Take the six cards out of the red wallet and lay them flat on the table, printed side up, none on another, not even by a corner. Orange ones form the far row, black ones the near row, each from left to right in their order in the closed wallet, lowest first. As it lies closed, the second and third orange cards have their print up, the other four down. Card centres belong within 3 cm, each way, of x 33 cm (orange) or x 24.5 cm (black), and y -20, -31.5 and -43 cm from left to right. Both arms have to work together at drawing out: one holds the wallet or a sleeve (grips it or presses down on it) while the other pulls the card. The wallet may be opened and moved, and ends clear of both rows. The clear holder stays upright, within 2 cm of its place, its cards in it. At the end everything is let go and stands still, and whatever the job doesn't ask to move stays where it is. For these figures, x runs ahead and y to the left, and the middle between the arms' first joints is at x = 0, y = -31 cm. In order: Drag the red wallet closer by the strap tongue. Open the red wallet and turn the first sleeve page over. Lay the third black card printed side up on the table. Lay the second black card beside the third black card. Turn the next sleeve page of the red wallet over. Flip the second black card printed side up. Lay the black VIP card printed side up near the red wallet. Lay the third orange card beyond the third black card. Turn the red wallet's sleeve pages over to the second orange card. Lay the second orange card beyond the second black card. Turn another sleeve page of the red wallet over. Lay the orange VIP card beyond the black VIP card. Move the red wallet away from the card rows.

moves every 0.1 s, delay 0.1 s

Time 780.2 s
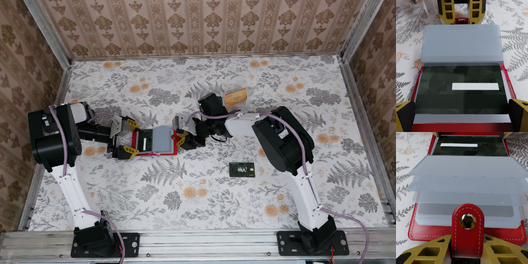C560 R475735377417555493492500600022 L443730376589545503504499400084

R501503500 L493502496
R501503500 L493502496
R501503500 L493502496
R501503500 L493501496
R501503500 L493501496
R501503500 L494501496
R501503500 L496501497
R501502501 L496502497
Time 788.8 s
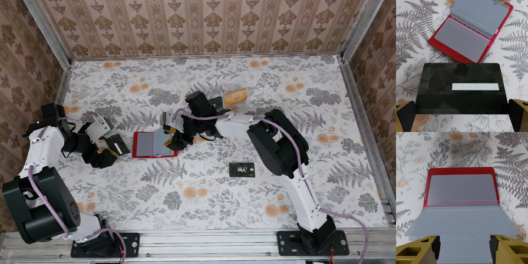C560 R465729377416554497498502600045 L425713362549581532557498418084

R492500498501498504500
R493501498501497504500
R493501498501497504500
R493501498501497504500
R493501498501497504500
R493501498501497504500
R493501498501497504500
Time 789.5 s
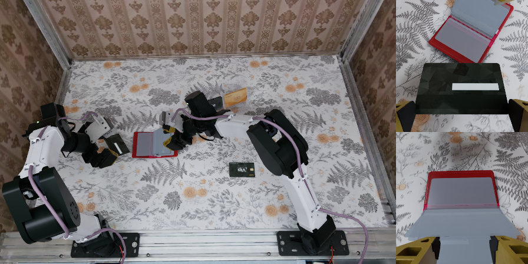C560 R464729377415553497498502600045 L425713362549581532557498418084

R494502498501498503500
R496501498
R498500498
R499497499
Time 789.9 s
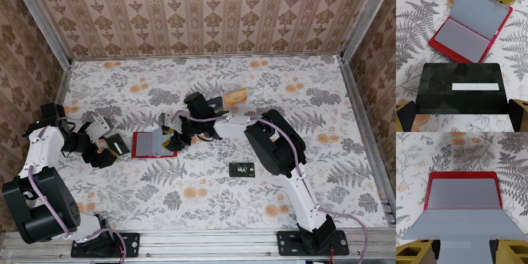C560 R463730376414551496496502600045 L425713362549581532557498418084

R500497500
R500498500
R500498500
R500498500
R500498500
R500498500
R500498500
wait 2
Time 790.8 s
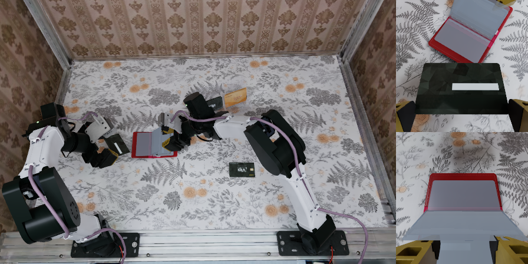C560 R463730376414551496496501600045 L425713362549581532557498418084

hold
R495497499500500499500
R490496499500500498500
R484495499500500495500
R483499498500500492500
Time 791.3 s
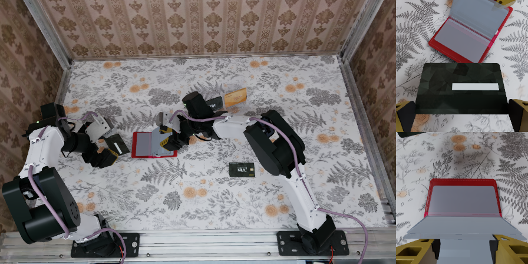C560 R460727376413549496495500600045 L425713362549581532557498418084

R485507498498502488500
R489515498497503484500
R491521499497503481500
R492523499498503479500
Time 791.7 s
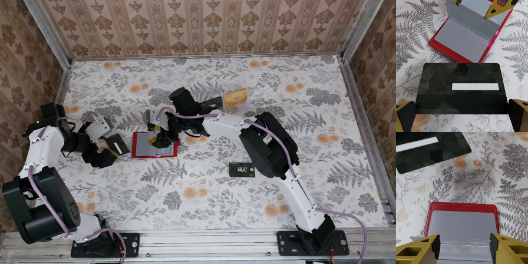C560 R452723376415552495493498600045 L425713362549581532557498418084

R495527498498503478500
R498530497499503477500
R504533497499502478500
R509534497499502479500
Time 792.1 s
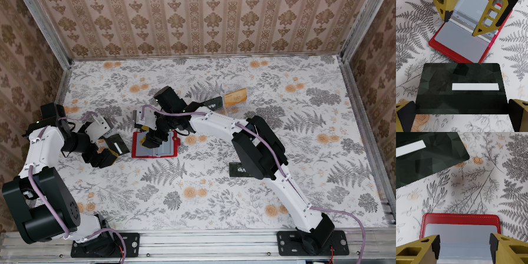C560 R445725376421562496494499600045 L425713362549581532557498418084

R514532497499502482500 L502500498
R517532498499502484500 L503499497
R519523498499501486500 L507498491494491505500
R520516498498501486500 L510497485488482511500
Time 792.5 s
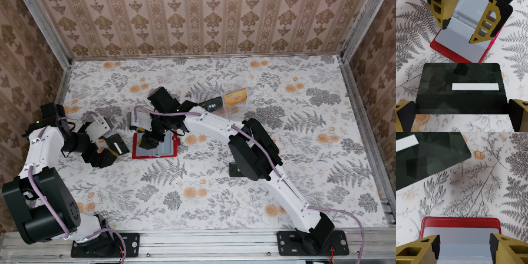C560 R443726376425566497495499600045 L425712362548581533558498419084

R525504498498501487500 L515498478482475516500
R528493499499501489500 L515502472478469518500
R540482500499501492500 L513509468472464518500
R552469500500500494500 L511510466469462518500
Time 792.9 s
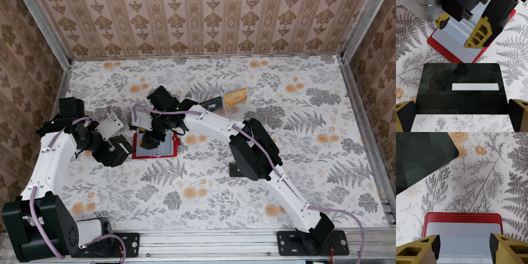C560 R445726375428569496495500600045 L433709358531590530570500429084

R571468499500502496500 L512510468467462516500
R578468498500503499500 L514512469465462515500
R579473494501504501500 L517516466462463514500
R573474495504503504500 L519515463462464514500
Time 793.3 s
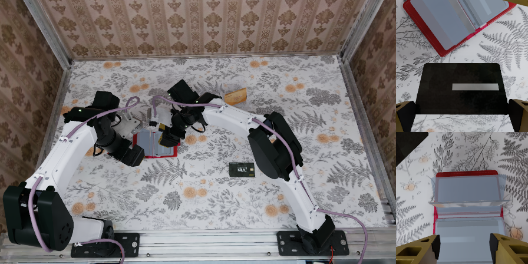C560 R466721375432573496500506600045 L441710353513599510588493453084

R570476495506504505500 L521512462462465514500
R570476496506505504500 L522510461462466514500
R571475497506509503500 L523510460461467514500
R571475497506512501500 L526509458460467512500
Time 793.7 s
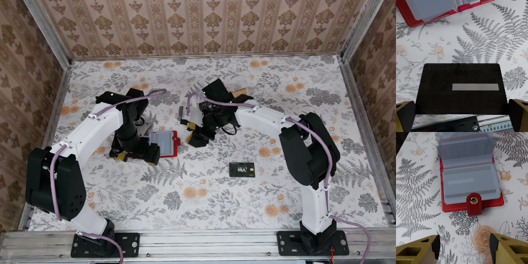C560 R489718373431572501509506599045 L450714347505598481598492484084

R572478495505514499500 L525511456460467506500
R572481494504516498500 L524512456460467501500
R574484494503517496500 L522514457460467498500
R576488493501518495500 L522517456458468496500
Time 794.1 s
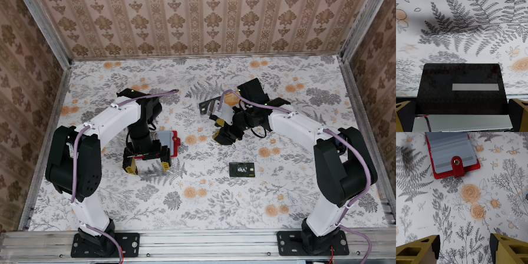C560 R511711373431571515525504597045 L459719341512589456599494514084

R578491489498521492500 L516518461463474497500
R580496483494523490500 L512517469471480498500
R580499476491526488500 L508509478481487499500
R580501473488529488500 L505505483486491499500
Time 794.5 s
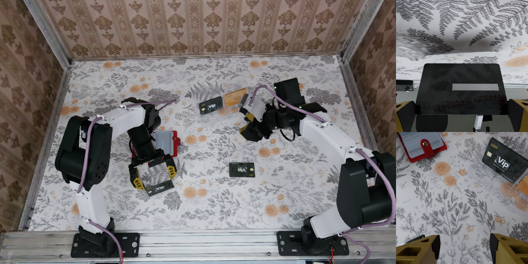C560 R534705374438571532547501588045 L464725334527574439593496537084

R580503470486531488500 L501502485488494500500
R581504468484533488500 L499502485488496501500
R580506467483533488500 L498502484488496502500
R579506465482533489500 L497502484488497502500
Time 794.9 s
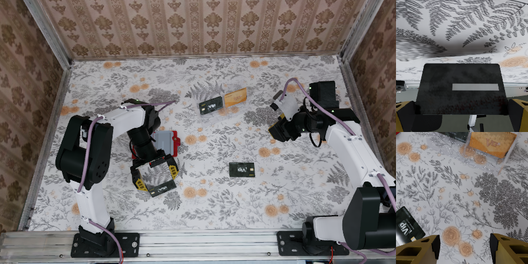C560 R558702372456578545572501569045 L465725334531573439592495540084

R554506470485523491500 L497502484488497502500
R530503475489513494500 L497502484488497502500
R511499481493505495500 L497502484488497502500
R506497484495503496500 L497502484489497502500
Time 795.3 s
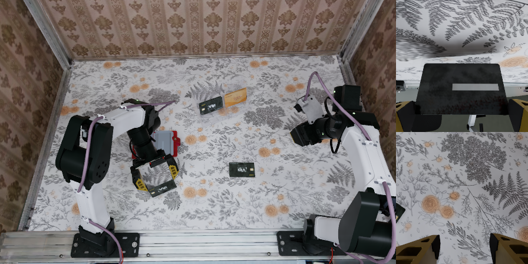C560 R573704367470585544586503552045 L465725334531573439591495540084

R506496486497503496500 L497501485490498502500
R506496487497503497500 L498499488492499502500
R505496488497502497500 L498499490493499502500
R505496488497502497500 L498499490493499502500
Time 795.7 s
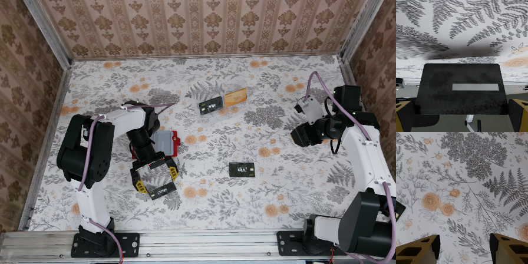C560 R573704367471585543586504551045 L465726332532571437591497542084

R505496488497502497500 L497499490493499502500
R505496488497502497500 L497499490493499502500
R505496488497502497500 L497499490493499502500
R505496488497502497500 L497499490493499502500
R504496489498502497500 L497499490493499502500
R502497492 L498499491494500502500
R501500495 L499498493496500501500
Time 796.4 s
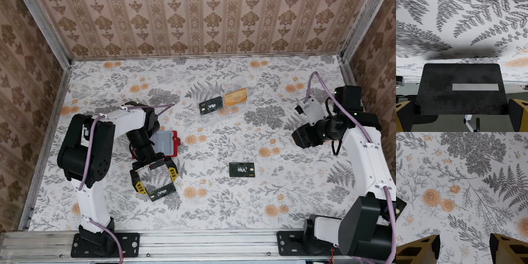C560 R574703365473586543587503550045 L465726331532569435590499543084

R501501497 L499496496
R502501498 L499495496
R501501498 L499495497
R501501498 L499495497
